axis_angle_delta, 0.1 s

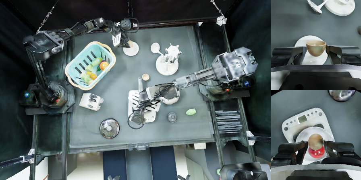R -96 -13 122, -6 17 -98, 47 87 12, 35. L 281 26 76, -17 -66 -73, -98 5 18, 38. Camera -213 21 964, 23 -1 -97, -8 -100 -1

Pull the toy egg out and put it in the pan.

right position: -0.6 0.1 -1.8; rotation: -0.43 -0.73 0.53 1.1; gripper: 0.0
left position: 0.1 -0.9 -1.5; rotation: -0.54 -0.80 -0.28 1.8; gripper: 0.0
